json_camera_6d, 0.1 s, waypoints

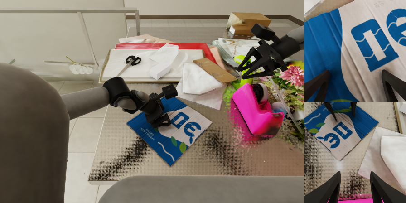R 293 -94 483, -67 49 55, 5 -72 70, 40. L 49 56 592, 61 40 68, 29 69 -66, 73. Base. Camera 482, 0 -69 -72
{"right": {"position": [0.293, -0.094, 0.483], "rotation": [-0.741, -0.491, -0.457, 0.047, -0.717, 0.695], "gripper": 0.040}, "left": {"position": [0.049, 0.056, 0.592], "rotation": [0.736, -0.604, -0.305, 0.291, 0.689, -0.664], "gripper": 0.073}, "base": [0.000, 0.000, 0.000]}

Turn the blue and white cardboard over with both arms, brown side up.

{"right": {"position": [0.294, -0.095, 0.484], "rotation": [-0.739, -0.493, -0.458, 0.043, -0.714, 0.699], "gripper": 0.042}, "left": {"position": [-0.021, 0.048, 0.599], "rotation": [0.751, -0.599, -0.278, 0.305, 0.688, -0.658], "gripper": 0.073}, "base": [-0.001, 0.000, 0.000]}
